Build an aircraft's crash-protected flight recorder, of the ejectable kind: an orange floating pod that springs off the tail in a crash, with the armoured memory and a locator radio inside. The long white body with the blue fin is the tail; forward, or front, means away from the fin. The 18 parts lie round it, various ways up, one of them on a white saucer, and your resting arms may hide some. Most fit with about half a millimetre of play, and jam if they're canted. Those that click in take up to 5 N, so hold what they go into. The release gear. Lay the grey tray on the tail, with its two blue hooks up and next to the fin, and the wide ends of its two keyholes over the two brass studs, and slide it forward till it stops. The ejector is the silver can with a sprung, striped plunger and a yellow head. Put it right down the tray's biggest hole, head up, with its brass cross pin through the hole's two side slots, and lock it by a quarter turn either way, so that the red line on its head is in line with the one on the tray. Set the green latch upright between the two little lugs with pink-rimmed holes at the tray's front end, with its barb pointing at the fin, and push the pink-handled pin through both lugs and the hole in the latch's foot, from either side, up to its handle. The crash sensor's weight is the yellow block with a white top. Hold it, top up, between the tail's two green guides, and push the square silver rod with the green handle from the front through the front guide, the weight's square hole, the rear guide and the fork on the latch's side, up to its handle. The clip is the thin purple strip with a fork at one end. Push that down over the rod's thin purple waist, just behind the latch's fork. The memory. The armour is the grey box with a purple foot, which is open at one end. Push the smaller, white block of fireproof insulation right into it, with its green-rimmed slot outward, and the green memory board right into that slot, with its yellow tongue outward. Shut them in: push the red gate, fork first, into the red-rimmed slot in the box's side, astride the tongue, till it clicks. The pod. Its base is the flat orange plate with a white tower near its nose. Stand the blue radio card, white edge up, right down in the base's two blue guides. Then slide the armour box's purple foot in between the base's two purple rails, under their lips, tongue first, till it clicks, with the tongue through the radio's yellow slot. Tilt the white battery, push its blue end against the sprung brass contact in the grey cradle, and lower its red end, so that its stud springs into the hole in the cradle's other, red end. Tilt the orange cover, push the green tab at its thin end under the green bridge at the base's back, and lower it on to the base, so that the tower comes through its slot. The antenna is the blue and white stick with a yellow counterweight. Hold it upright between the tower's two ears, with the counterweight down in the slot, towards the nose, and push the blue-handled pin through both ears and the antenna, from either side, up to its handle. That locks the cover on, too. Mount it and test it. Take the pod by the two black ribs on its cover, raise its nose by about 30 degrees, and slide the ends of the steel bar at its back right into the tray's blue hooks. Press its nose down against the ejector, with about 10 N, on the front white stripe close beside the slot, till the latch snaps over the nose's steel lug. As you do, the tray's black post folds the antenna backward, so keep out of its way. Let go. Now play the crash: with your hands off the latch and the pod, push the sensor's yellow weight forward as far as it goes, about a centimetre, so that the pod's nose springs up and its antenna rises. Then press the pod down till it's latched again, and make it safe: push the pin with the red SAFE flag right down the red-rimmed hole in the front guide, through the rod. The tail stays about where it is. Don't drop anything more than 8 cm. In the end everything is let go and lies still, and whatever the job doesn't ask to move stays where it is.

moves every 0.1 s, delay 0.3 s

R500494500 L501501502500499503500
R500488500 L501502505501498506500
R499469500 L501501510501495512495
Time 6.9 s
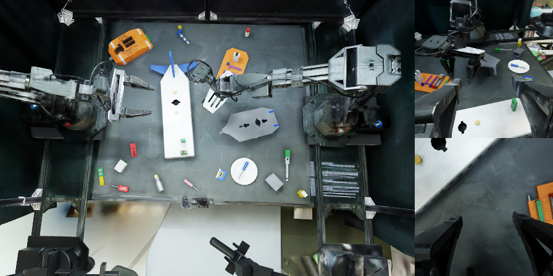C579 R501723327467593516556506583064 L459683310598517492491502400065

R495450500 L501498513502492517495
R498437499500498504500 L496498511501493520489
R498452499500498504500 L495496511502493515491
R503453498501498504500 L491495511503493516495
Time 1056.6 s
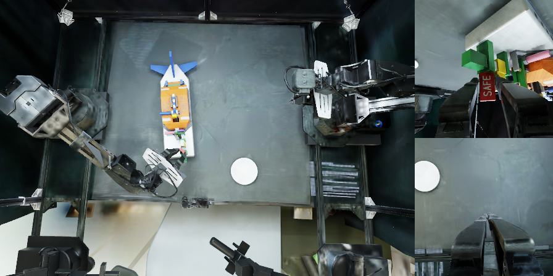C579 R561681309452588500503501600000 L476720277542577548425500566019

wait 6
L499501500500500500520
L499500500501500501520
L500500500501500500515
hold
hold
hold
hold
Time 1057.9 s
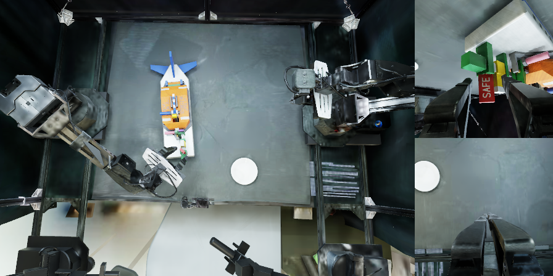C579 R561681309452588500503501600000 L476721277542578547425500566038

L501497500
L501495500
L500487500
L501479499
L498469500495496498500
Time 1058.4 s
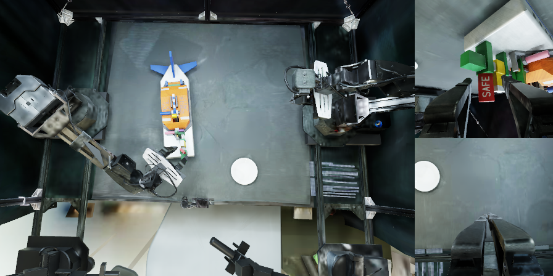C579 R561681309452588500502501600000 L476721277542577548425499566038

L496463501491493496500
L489466507485485493500
L484471511480479491500
L479476517477474490500
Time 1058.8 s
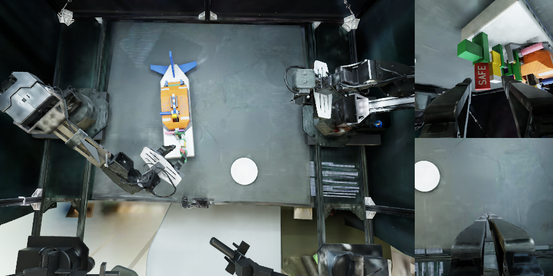C579 R561681309452588500502501600000 L475715278541578548424500565038

L477480520476472491500
L475481521476472491500
L475482520476471491500
L474483520476471492500
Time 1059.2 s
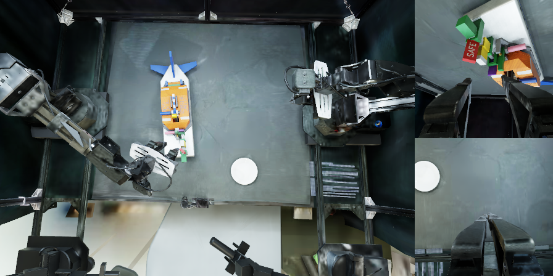C579 R561681309452588500503501600000 L469706281538584539411521541038

L474484520476471492500
L474484520477470492500
L474484519477470493500
L474485519478470494500
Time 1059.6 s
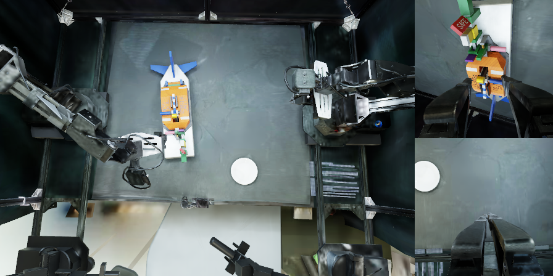C579 R561681309452588500502501600000 L459699287535590526407536500038

L474486520478469494500
L474487520478469494500
L474487520478469495500
L474488521479469495500
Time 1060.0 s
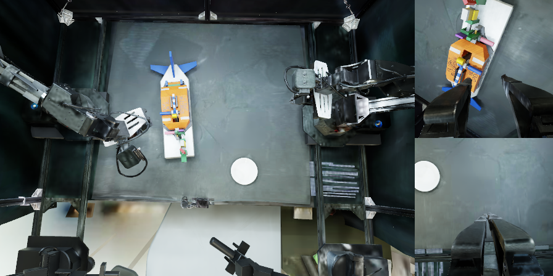C579 R561681309452588500502501600000 L451694293536592514416539461038

L475488521480469495500
L477489521481468496500
L479489522481468496500
L481491521483470496500
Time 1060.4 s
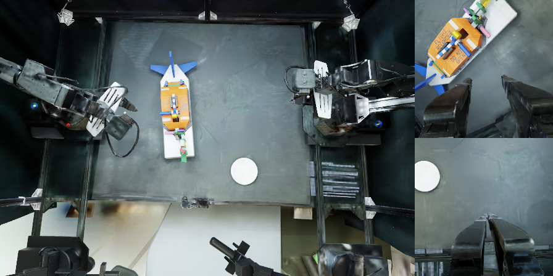C579 R561681309452588500502501600000 L441687301540591502445526421038

L484493521485471497500
L490497514490480498500
L495500509494487500500
L499502503497494501500
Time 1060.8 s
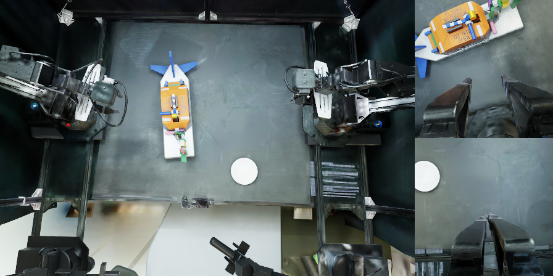C579 R561681309452588500502501600000 L433682308547588498481508402038

L501503502499498501500
L502504501
L503503501
L504503501
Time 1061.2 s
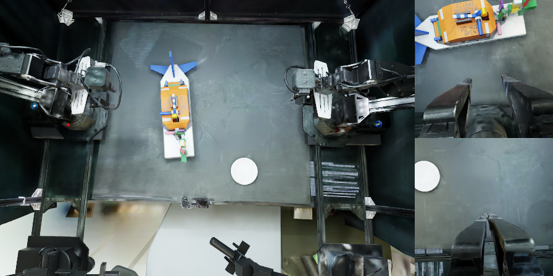C579 R561681309452588500502501600000 L430680311549587498495501400038

L504503501
L503504501
L503504501
L504503501
L504503501
L504503501
L503503501
L503503500
L503503500
L503503500
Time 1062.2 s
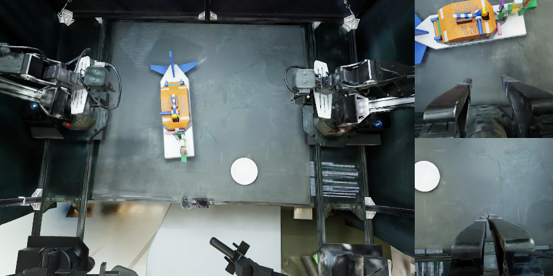C579 R561681309452588500502501600000 L430681311549587498495501400038

L503503500
L503503500
L503503500
L502502501
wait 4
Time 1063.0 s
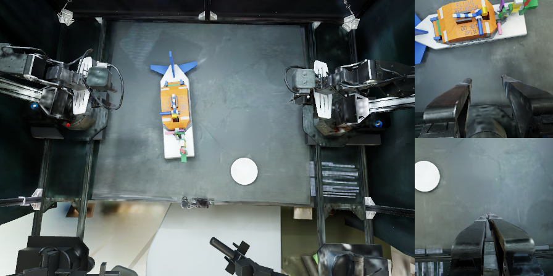C579 R561681309452588500502501600000 L431681311548588498495501400038

R500500500500500500540
R500500500500500500540
R501500500500500500529
R500500500500500500509
hold
